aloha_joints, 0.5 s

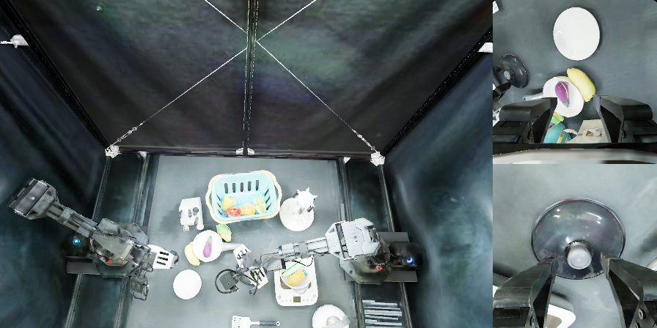R joints 7 24 3 0 62 -27, -61 -33 36, 0 0 -100, 82 58 0, 45. L joints -24 -39 52 13 54 74, -48 239 143, 0 -40 -92, 24 89 -38, 44. Camera -217 14 1241, 44 -1 -90, 2 -100 3
[-0.425, -0.677, 0.915, 0.225, 0.943, 1.287, 0.68, 0.129, 0.426, 0.053, -0.001, 1.074, -0.469, 0.70]

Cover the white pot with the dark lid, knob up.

[-0.425, -0.677, 0.915, 0.225, 0.943, 1.287, 0.70, 0.129, 0.439, 0.061, 0.000, 1.054, -0.469, 0.00]
